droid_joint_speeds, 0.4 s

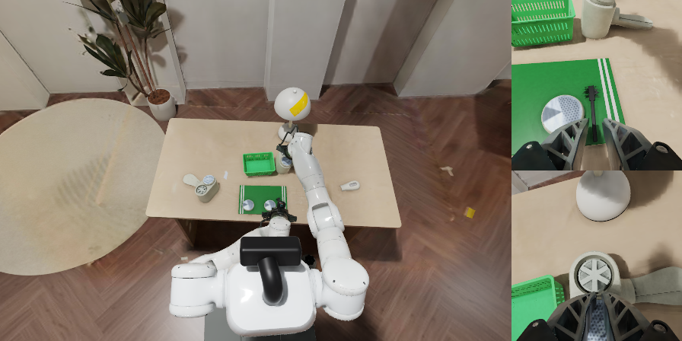R joints -36 -85 67 -47 72 58 -48, 665 -131 104, 47 8 -88, -16 -97 -18, 13. L joints 73 -82 -27 -102 -63 31 74, 396 -81 46, 69 -11 -71, -15 -99 1, 14. Camera -121 46 1245, 52 -2 -86, 0 -100 1

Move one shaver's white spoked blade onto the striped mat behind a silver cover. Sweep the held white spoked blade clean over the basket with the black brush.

[0.27, 0.01, -0.38, 0.49, 0.10, -0.10, 0.36, 0.84, 0.03, -0.06, -0.05, 0.18, 0.12, -0.02, -0.13, 0.84]
